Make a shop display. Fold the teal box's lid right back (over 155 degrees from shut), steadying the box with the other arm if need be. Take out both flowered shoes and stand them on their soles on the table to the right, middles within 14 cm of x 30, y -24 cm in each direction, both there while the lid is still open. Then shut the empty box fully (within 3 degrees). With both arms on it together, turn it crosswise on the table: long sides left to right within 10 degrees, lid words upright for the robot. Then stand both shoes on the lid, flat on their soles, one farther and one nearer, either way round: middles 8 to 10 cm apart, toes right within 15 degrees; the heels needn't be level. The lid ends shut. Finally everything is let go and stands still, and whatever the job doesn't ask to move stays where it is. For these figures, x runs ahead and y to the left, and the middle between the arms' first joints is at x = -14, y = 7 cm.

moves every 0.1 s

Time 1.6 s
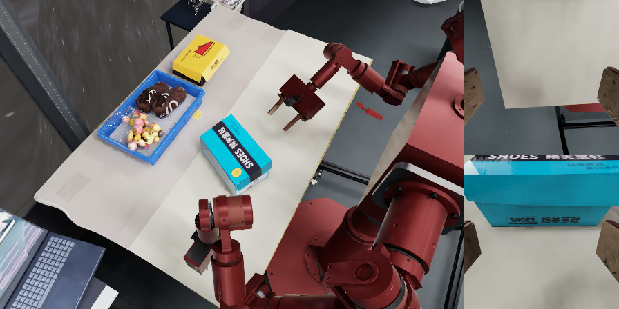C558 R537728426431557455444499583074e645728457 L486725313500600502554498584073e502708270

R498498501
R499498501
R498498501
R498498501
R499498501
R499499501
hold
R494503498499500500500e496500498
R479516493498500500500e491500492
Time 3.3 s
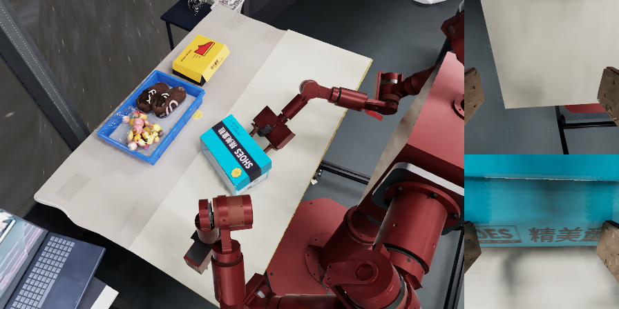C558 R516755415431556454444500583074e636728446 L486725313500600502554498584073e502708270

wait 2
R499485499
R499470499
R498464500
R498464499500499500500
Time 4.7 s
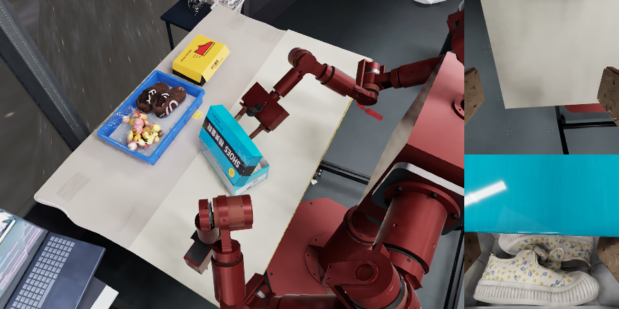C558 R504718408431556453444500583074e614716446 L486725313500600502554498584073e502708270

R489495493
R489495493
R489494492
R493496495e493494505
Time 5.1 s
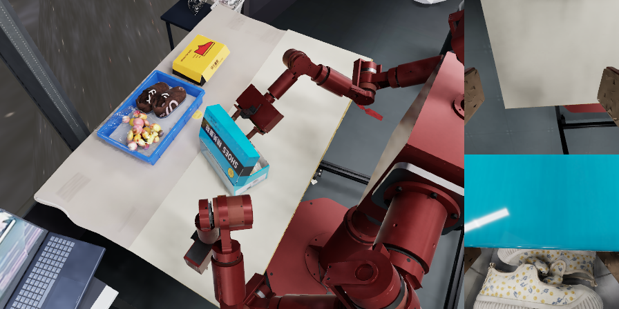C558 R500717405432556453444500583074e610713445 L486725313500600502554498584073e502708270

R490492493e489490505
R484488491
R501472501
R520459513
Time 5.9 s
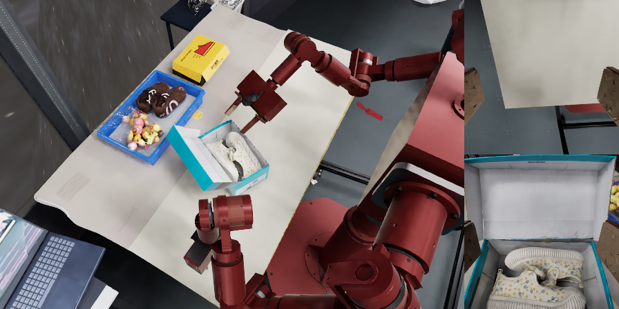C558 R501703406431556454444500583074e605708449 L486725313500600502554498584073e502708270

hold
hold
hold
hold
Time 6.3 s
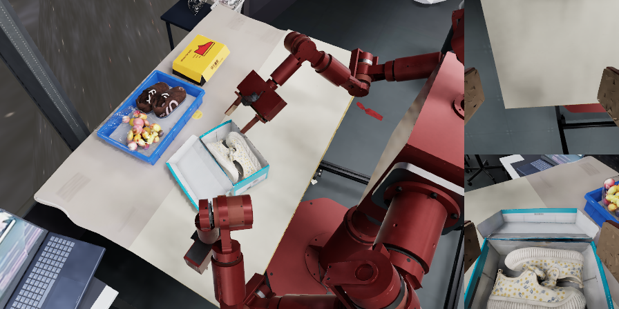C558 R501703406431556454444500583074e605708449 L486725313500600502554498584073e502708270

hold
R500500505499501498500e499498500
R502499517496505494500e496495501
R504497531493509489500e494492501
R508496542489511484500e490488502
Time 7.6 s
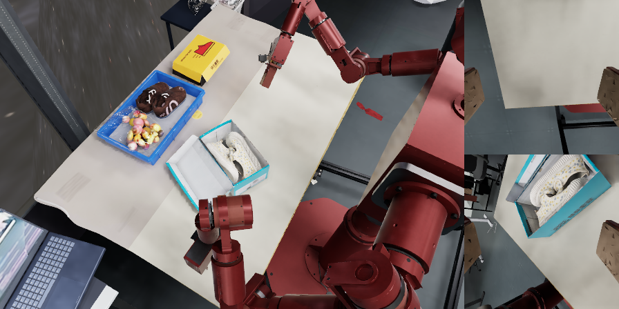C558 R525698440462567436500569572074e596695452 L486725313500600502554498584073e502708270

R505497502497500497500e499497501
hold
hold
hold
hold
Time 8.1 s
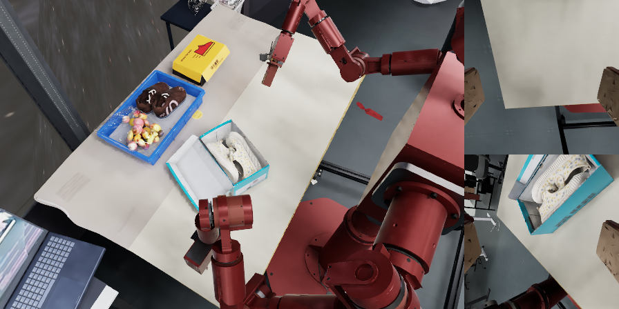C558 R526698440463566435501570571074e596694453 L486725313500600502554498584073e502707271

L504488517500507500474
L508475534500515500474
L509471540500517500493e478470532
L509471540500517500500e477465527
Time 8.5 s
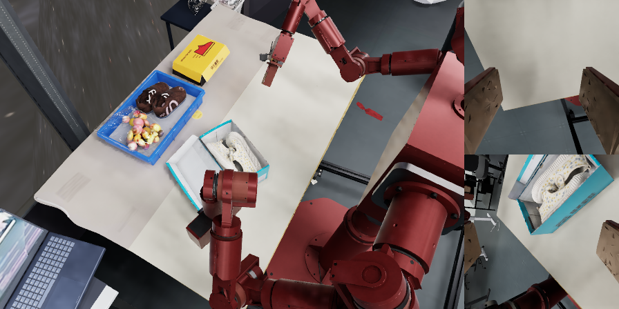C558 R526698440463566435501570571074e596694453 L490716327501600501570498571048e496699283

L508470538500516501500
L508470539501516501500
L505483523501510500500e491478515
L501496505e494490498
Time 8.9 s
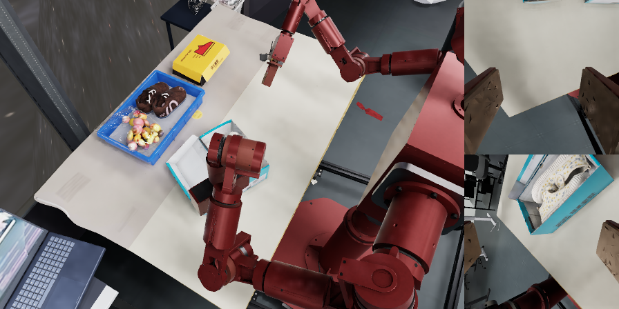C558 R526698440463566435501570571074e596694453 L492706339500600503582498557048e491688293

hold
hold
hold
L502502507e501499505
L506508525500500497500e504499514
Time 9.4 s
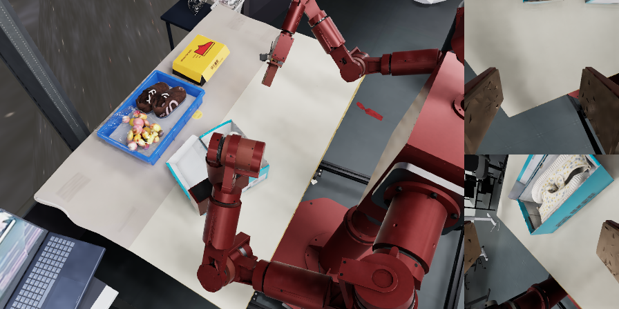C558 R526698440463566435501570571074e596694453 L493707342501600502582498558048e491688294

L511517545499501495500e508498526
L515525560499502495500e512497535
L516530568499501497500e516496539
L515534568499501500500e519495541
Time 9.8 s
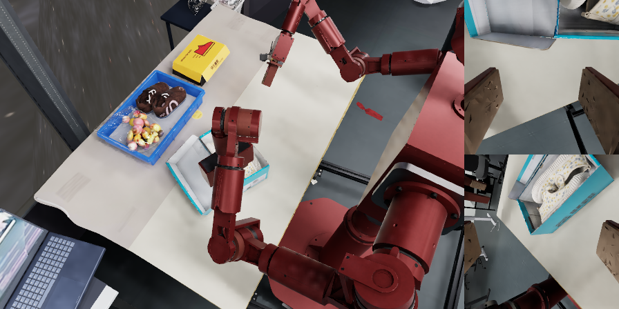C558 R526698440463566435501570571074e596694453 L499720367508600500582494556048e497687308

L512534562500501503500e521495538
L509531551500501505500e520495533
L505524538500502505500e517495526
L502513522500501503500e511496516
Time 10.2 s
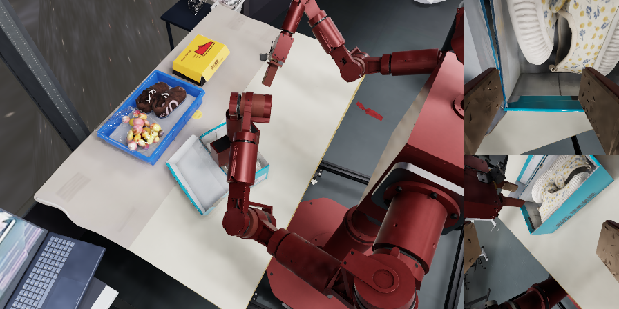C558 R526698440463566435501570571074e596694453 L502732387501600499584499555048e504685321

L501504508e504498507
hold
hold
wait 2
L499504501
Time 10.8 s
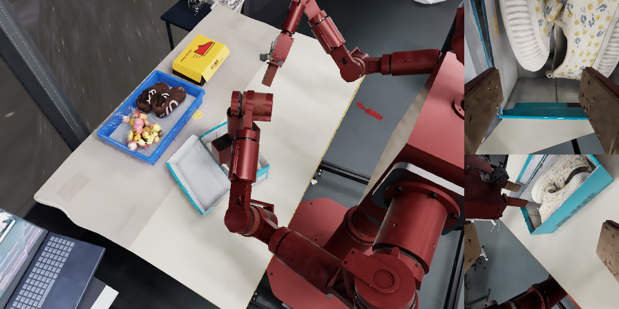C558 R526698440463566435501570571074e596694453 L502732388501600500584499555048e505685322

L498508502
L497509502
L498508501
L499508500
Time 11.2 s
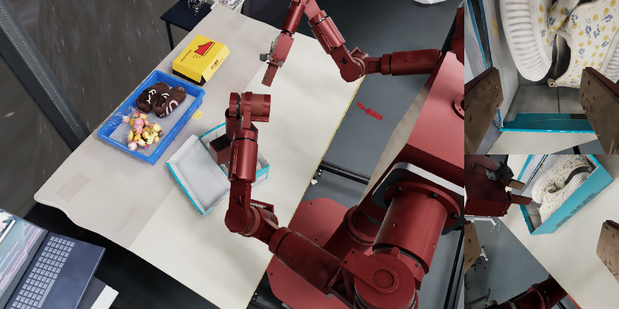C558 R526698440463566435501570571074e596694453 L501735389500600501584499555048e505685322

L499509500e496497498
L500510500e495496497
L499508500
L497507498
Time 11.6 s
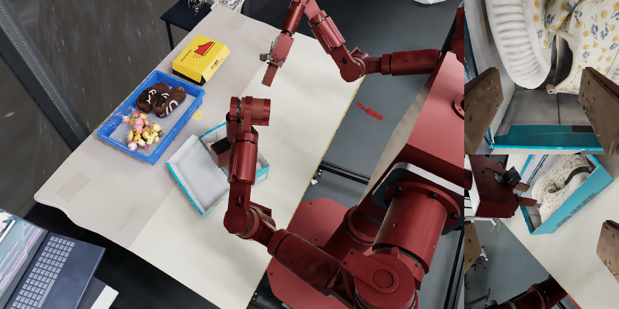C558 R526698440463566435501570571074e596694453 L501739390501600500584499555048e505685321

L495507497
L495507497
L498508498
L499509499
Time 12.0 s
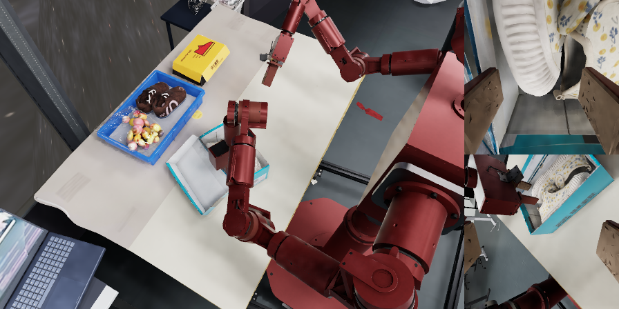C558 R526698440463566435501570571074e596694453 L499742389501600501584499555048e504686320

L500509499e498498498
L500508500e497498499
L499505499
L500505499
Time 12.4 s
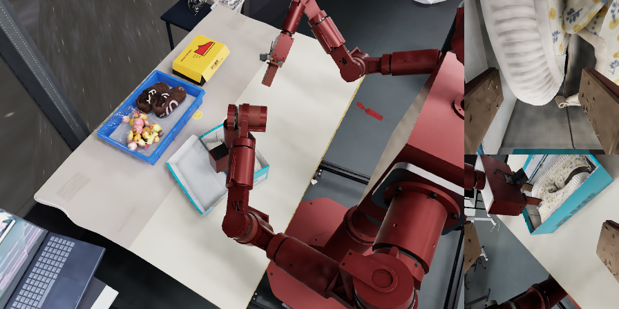C558 R526698440463566435501570571074e596694453 L499745389501600500584499555048e504687319

L500506500
L500506500
L500506500
L501506500
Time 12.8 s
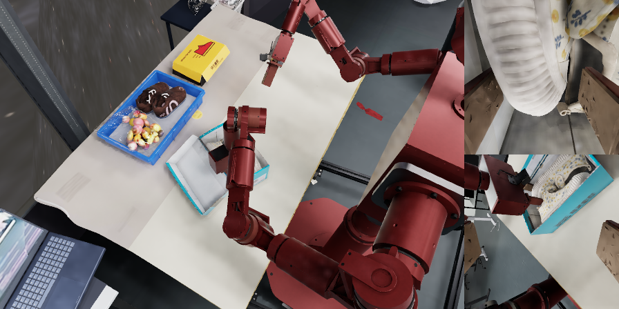C558 R526698440463566435501570571074e596694453 L499747389501600501584499555048e504687318

L500505500
L500504500e497496500
L500503500e497495500
L499503499
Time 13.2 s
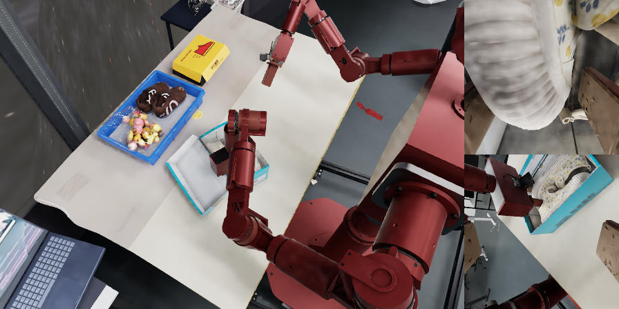C558 R526698440463566435501570571074e596694453 L500750388501600500584500555048e504687318

L500503500
L500503500
L500503500
L500503500
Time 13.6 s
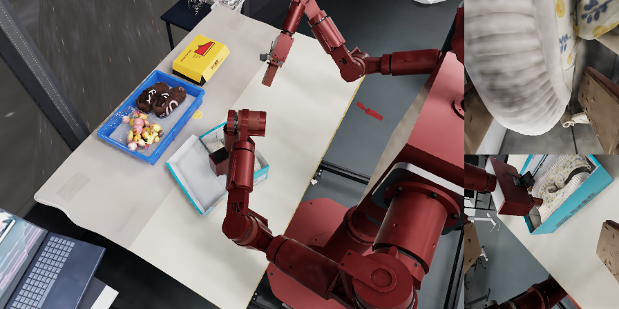C558 R526698440463566435501570571074e596694453 L499750389501600500584499555048e504687318

L501503500
L500502500
L500502499
L500502499
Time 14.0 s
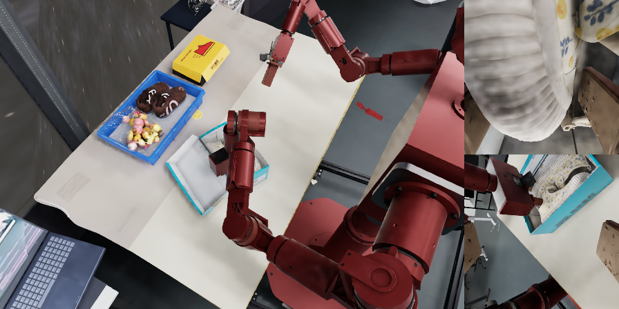C558 R526698440463566435501570571074e596694453 L499751389501600501584499555048e504688318

L500503500e498496501
L500503500e498495501
L500502500
L500502500
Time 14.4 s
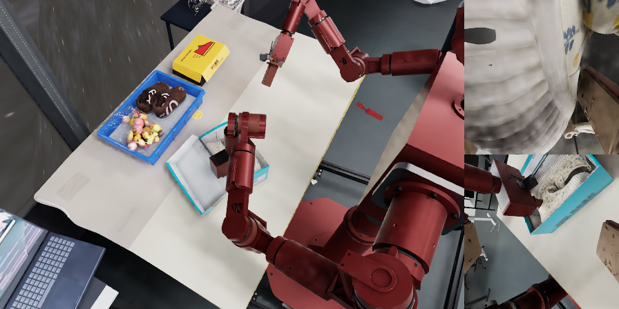C558 R526698440463566435501570571074e596694453 L500753388501600500584499555048e503687317

hold
hold
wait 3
L500501500499499500460
L500501500499499500460
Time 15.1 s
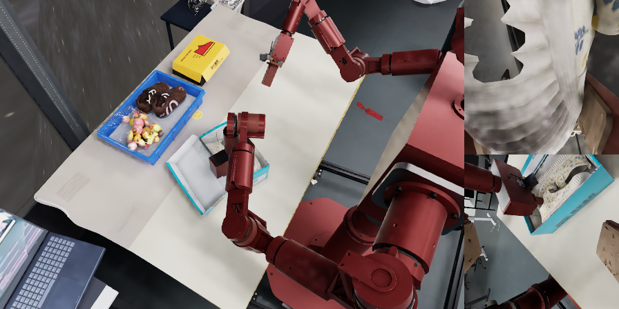C558 R526698440463566435501570571074e596694453 L499753388501600500583499555035e503687318

L500500500500500500464
L500500500500500500465
L500500500500500500466
L500500500500500500466
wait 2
L500490500
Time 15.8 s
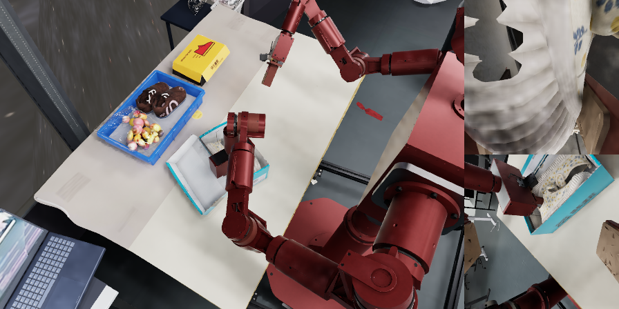C558 R526698440463566435501570571074e596694453 L499753388501600499583500555034e503687318

L500480500
L500470500
L500464501
L499458501
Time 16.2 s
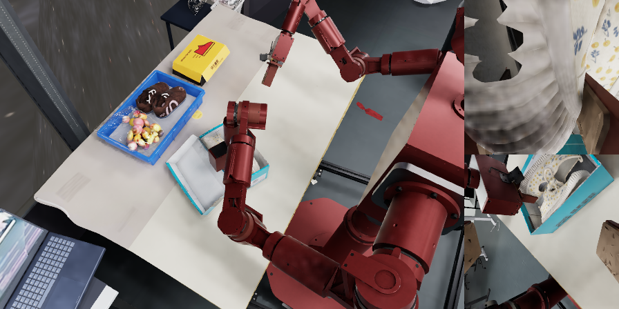C558 R526698440463566435501570571074e596694453 L499740388501600499583500555034e501681319

L500454501
L500453501
L499453501
L500453501
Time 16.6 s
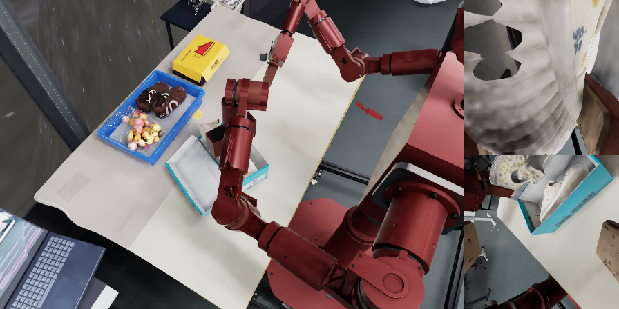C558 R526698440463566435501570571074e596694453 L499720388500600499583500555034e498671322

L500453501
L500473500
L500494500
hold
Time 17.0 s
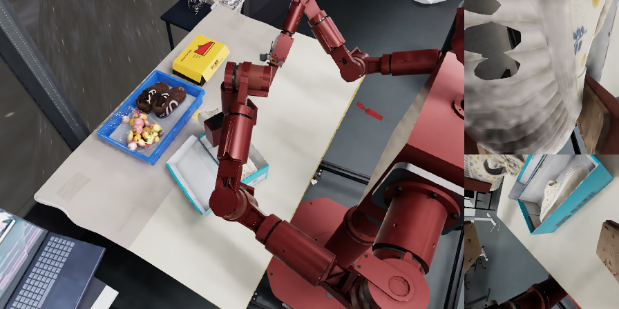C558 R526698440463566435501570571074e596694453 L499709389500600500583500555034e497664323

Le498496498
Le498496498
L499501501501499501490e499500499
L499505505502497503490e500503499
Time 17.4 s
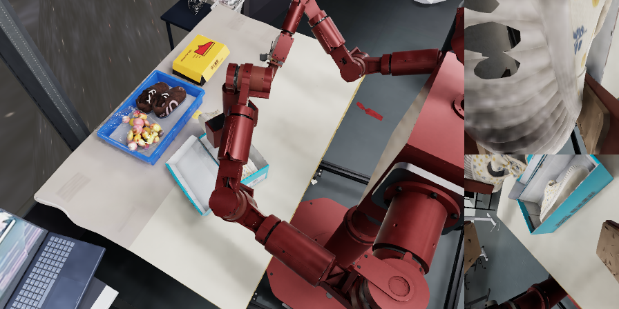C558 R526698440463566435501570571074e596694453 L499710389499600500583501556034e497665323

L499510510504494504490e501506498
L499514514507491506490e500511496
L501517517509490507490e501515495
L504518520512489506490e502517494
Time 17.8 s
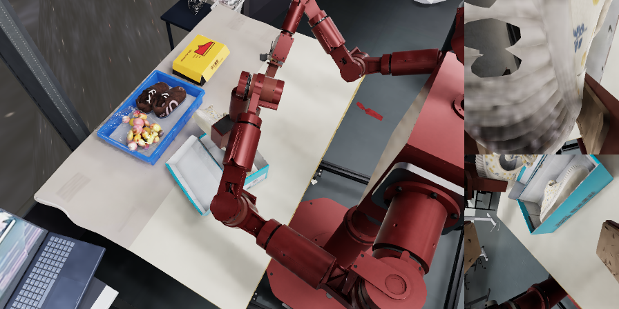C558 R526698440463566435501570571074e596694453 L499716396489599512573500568034e498670322

L509519523514488506490e502519493
L515518525516489505490e504520493
L521515526518490502490e504522492
L528513525519491499490e505522491
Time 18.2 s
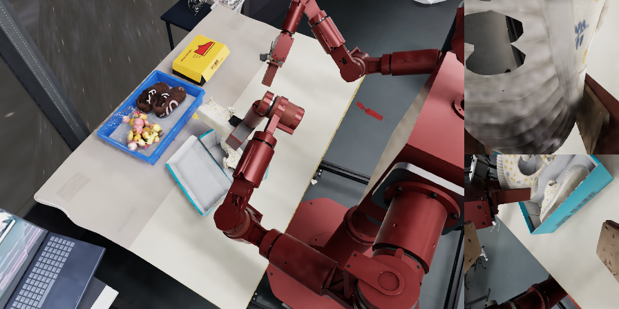C558 R526698440463566435501570571074e596694453 L506722407480592534559484579034e500679319

L536510524520493496490e506522491
L542506521520495494490e506522491
L547503517518496492490e507520492
L550499513517498490490e507518492
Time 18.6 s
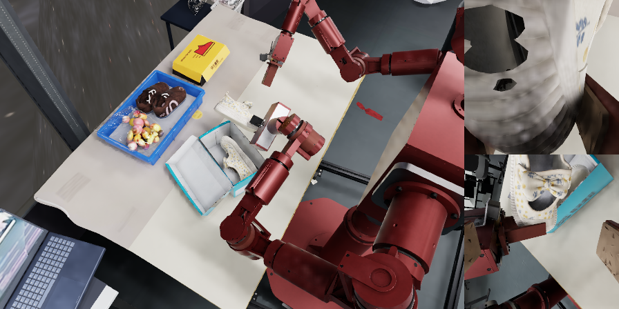C558 R526698440463566435501570571074e596694453 L524723417484579559549454575033e502688315

L549497509515500489490e506517491
L545496504512501489490e505514492
L538496501510501490490e504511493
L529497500507501492490e503508495
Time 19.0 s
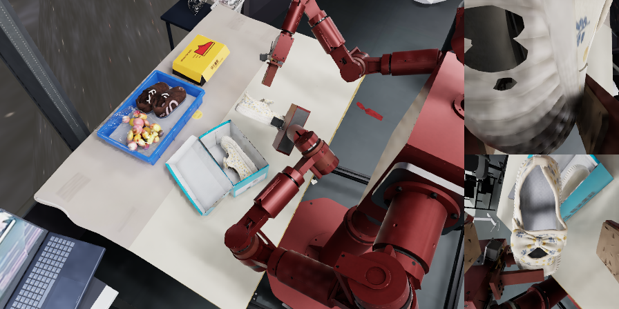C558 R526698440463566435501570571074e596694453 L542720419495569573539435565033e505694312

L518500499503501495490e502504498
L508502499e500501499
L503502499
L502503498
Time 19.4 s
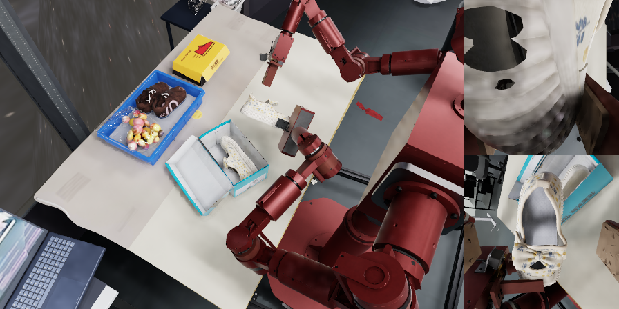C558 R526698440463566435501570571074e596694453 L545721419498568574538432563033e506696312

L502503498
L502502499
L501502500
hold
hold
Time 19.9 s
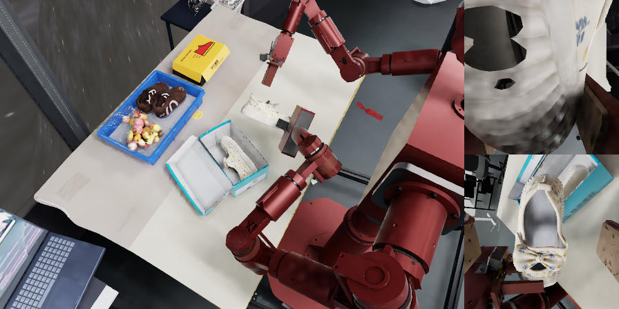C558 R526698440463566435501570571074e596694452 L545721418498568573537432563033e505696311

hold
R494511491e502506493
R481534469498500499500e505515477
R475551452497500498500e507520466
R483541459e507516472
